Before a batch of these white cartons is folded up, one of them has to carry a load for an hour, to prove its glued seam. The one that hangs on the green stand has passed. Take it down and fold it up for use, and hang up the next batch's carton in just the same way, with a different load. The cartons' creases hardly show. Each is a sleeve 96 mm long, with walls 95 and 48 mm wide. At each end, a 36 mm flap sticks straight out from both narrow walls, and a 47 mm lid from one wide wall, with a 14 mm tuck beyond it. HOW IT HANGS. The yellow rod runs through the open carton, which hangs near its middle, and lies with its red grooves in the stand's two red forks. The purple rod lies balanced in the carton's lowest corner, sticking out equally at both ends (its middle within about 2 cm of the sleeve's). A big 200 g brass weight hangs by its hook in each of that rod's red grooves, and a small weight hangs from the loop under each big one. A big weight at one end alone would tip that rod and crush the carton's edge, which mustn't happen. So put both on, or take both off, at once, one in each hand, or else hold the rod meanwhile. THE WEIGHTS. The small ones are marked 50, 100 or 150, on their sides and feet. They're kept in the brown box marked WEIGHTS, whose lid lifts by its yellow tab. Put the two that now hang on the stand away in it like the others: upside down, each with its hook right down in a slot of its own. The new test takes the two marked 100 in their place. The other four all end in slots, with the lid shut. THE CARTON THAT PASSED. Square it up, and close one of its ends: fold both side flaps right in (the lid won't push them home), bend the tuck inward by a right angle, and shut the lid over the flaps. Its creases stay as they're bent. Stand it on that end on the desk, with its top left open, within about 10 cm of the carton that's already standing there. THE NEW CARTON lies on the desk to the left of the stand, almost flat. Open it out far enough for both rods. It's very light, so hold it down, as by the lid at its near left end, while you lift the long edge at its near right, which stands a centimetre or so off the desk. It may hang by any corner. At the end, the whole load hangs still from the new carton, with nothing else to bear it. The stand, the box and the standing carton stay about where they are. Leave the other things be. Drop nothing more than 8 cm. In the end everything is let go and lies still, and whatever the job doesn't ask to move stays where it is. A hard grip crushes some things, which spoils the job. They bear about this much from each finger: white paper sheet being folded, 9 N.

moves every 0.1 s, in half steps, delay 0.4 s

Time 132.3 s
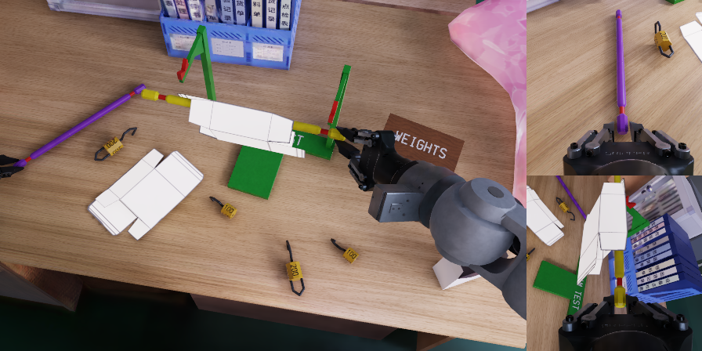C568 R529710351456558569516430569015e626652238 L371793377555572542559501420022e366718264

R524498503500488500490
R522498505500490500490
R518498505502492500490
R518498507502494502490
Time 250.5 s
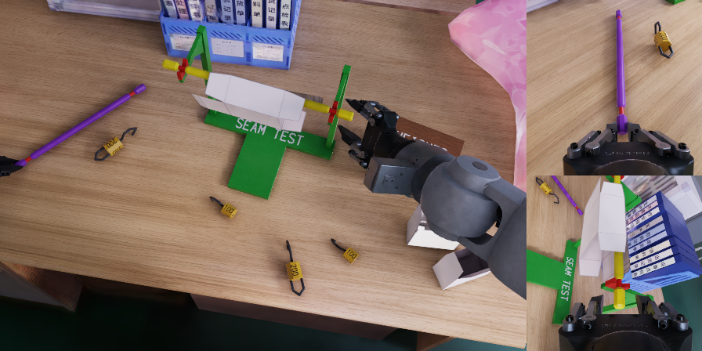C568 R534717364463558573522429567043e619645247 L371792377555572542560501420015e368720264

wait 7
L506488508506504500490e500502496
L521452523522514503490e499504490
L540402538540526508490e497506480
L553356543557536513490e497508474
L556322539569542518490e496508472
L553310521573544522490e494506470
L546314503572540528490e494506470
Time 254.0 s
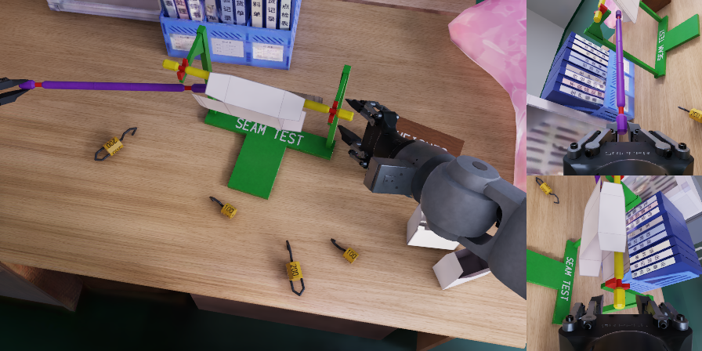C568 R534717364463558573522429567043e619645247 L399727388572543554496581441015e362713258

L523498511500508500490
L527498513500508500490
L525500513500506500490
L525500513500506500490
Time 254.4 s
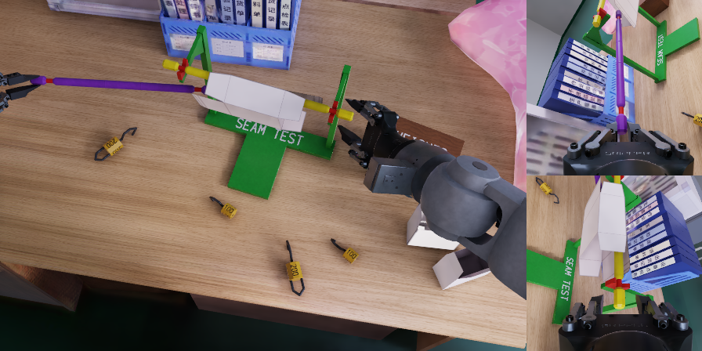C568 R534717364463558573522429567043e619645247 L403727390574544552494580441015e362710261

L527502511500506500490
L527500509500506500490
L529500508500508500490
L529500508500508500490
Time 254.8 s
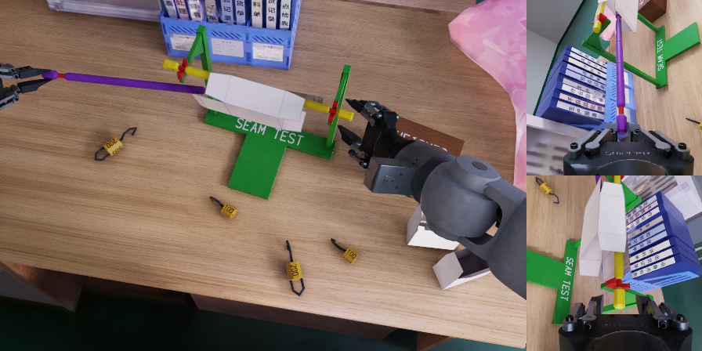C568 R534717364463558573522429567043e619645247 L409727392576544548490581441015e363710266

L525502509
L524502507500504500490e503494510
L528500502500506498490e503492510
L528498502
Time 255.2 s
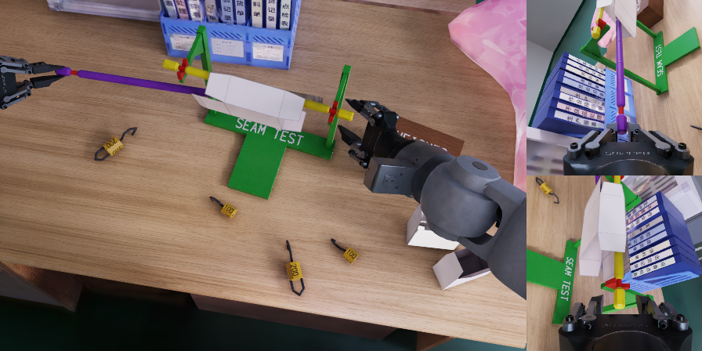C568 R534717364463558573522429567043e619645247 L415727394579544543487580442015e366711271

L528500504500504500490
L530500502
L530500500500506500490
L532498500500506500490
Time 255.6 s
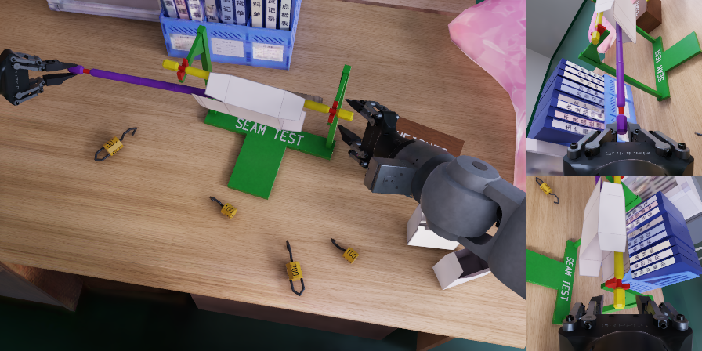C568 R534717364463558573522429567043e619645247 L420727395580544541486580442015e367711274

L532500502500506500490e503496510
L530500500e500494508
L530498500502504500490
L522498501
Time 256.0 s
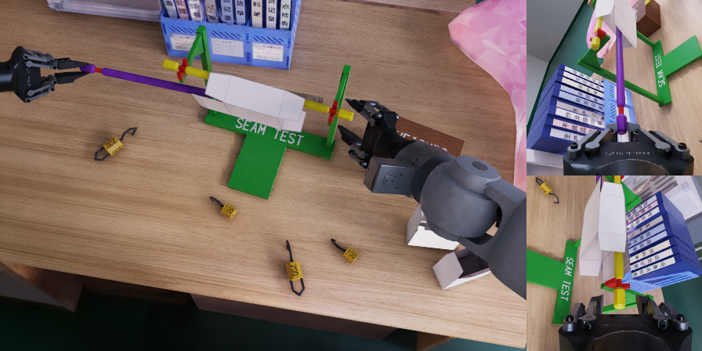C568 R534717364463558573522429567043e619645247 L426727395581544538484580443015e369712276

L524500501500504500490
L526500499
L532502498500504500490
L534502498500506500490
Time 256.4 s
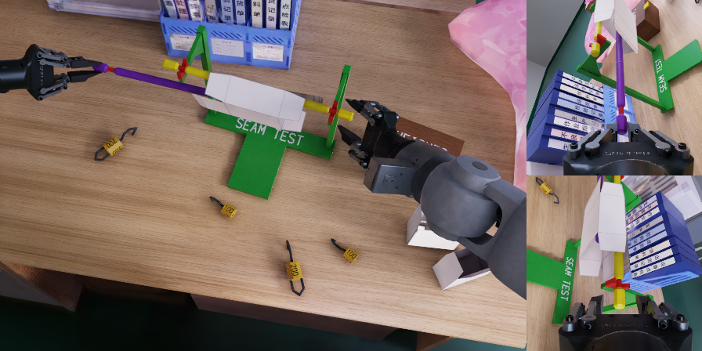C568 R534717364463558573522429567043e619645247 L431727395582544536482581443015e370712278

L532502498e502494508
L528502498e496492502
L528504494500502500490
L532504492
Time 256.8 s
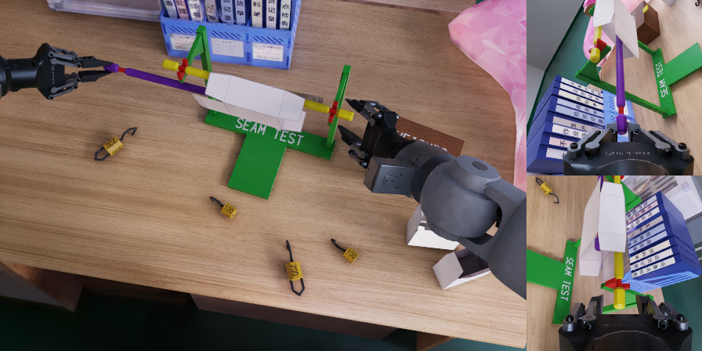C568 R534717364463558573522429567043e619645247 L436728395583544534480580444015e371713279

L532508492500504500490
L528508492
L528506492
L530506490
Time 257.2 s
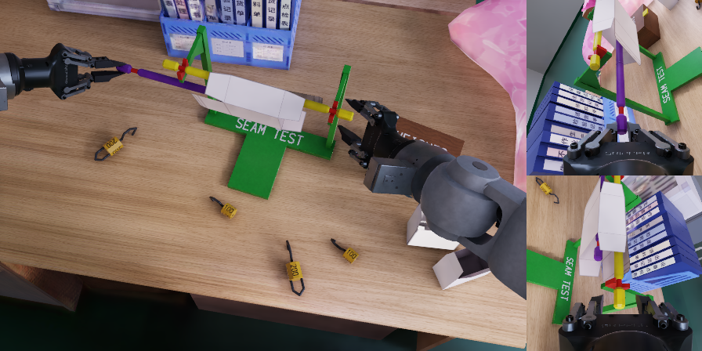C568 R534717364463558573522429567043e619645247 L442728395583544534480581444015e371713280

L531510488
L531508488
L530506490
L520504493
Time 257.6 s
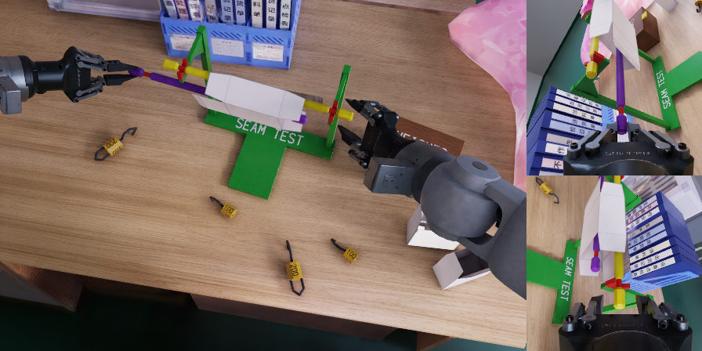C568 R534717364463558573522429567043e619645247 L447729394584544533479580444015e372714279

L520504493
L522506493
L526508491
L524508491
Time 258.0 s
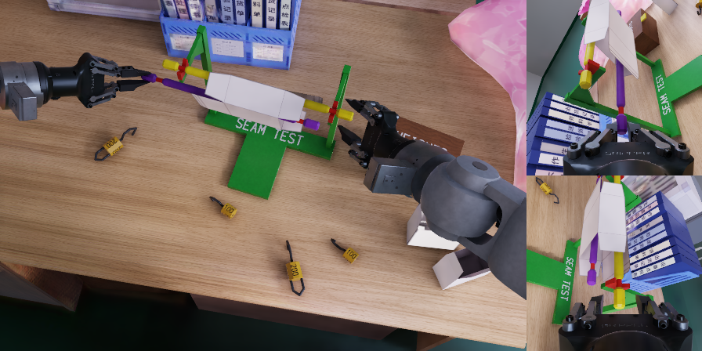C568 R534717364463558573522429567043e619645247 L452731392584544532479580444015e372715278

L522506491e508518498
L522506493e510518499
L518504493
L512504495
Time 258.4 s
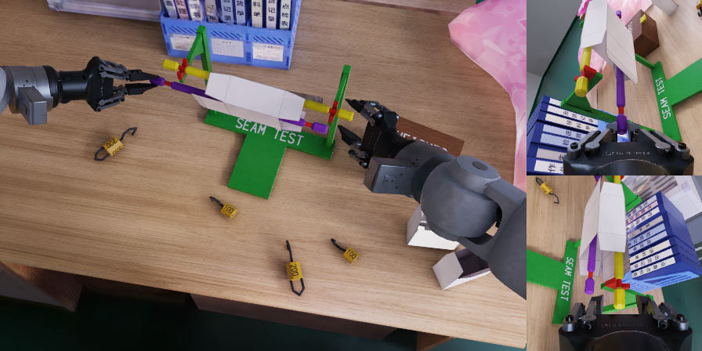C568 R534717364463558573522429567043e619645247 L456732391584544532479580444015e372716278

L512506495
L512508495
L512508495
L510508497
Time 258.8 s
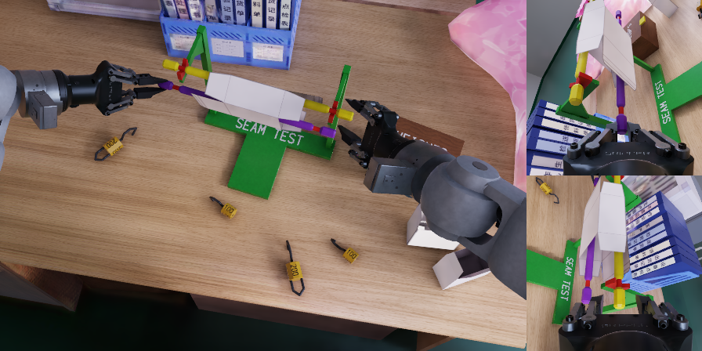C568 R534717364463558573522429567043e619645247 L459733390584544532479580444015e373718278

L510506495
L510508495
L512508495
L512508495
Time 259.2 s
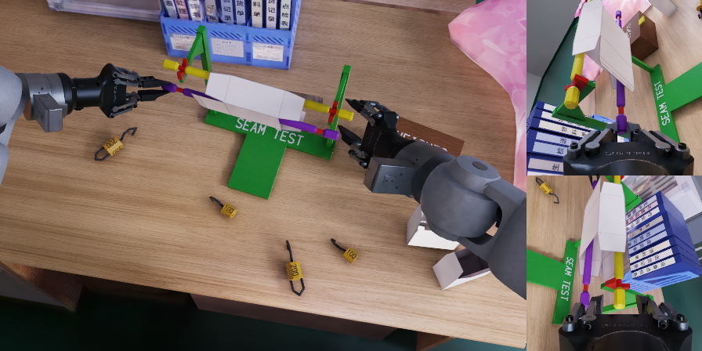C568 R534717364463558573522429567043e619645247 L460734389584544532479581445015e373719277

L510508495
L510508495
L510508495
L512508495e508514500
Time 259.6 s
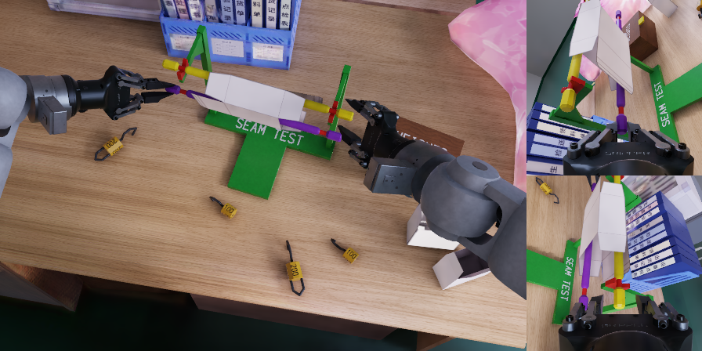C568 R534717364463558573522429567043e619645247 L462736389584544532479581444015e374720277

L510506495e508514500
L506502498
hold
hold
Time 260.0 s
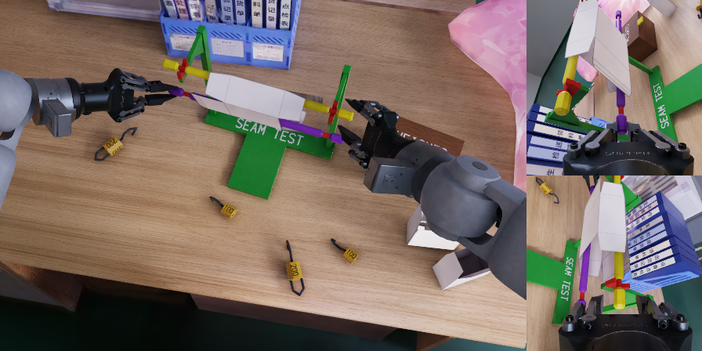C568 R534717364463558573522429567043e619645247 L463737388584544532479580444015e374721277

hold
L502500500500500500530
L502500500500500500530
L500500500500500500525
L500500500500500500508
hold
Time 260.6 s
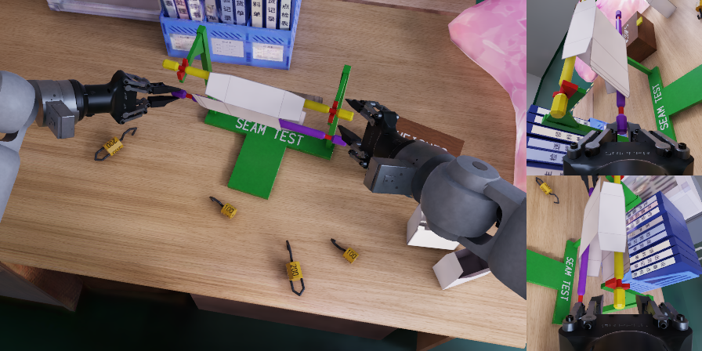C568 R534717364463558573522429567043e619645247 L464737388584544532479580444018e375722277

hold
hold
hold
hold
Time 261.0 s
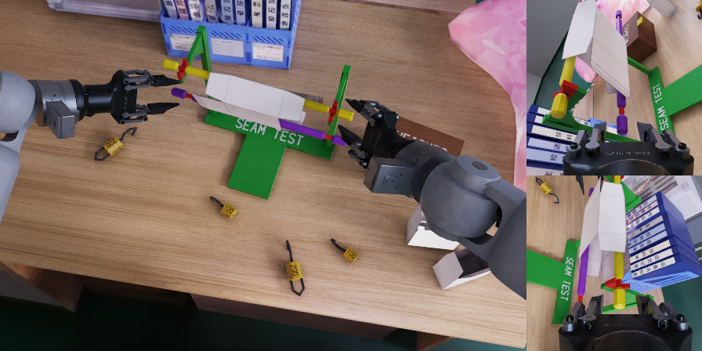C568 R534717364463558573522429567043e619645247 L464737388584544532479581444044e375722277

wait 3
L502500498e500498500
L504502498496502498500e498494504
L510502497492502498500e499486512
L510502501490502499500e497478516
L510502499486502499500e495470520
L504504500482500499500e493464522
L500504500478498499500e493458522
L494506502476498501500e493454524
L484506505474496501500e491448523
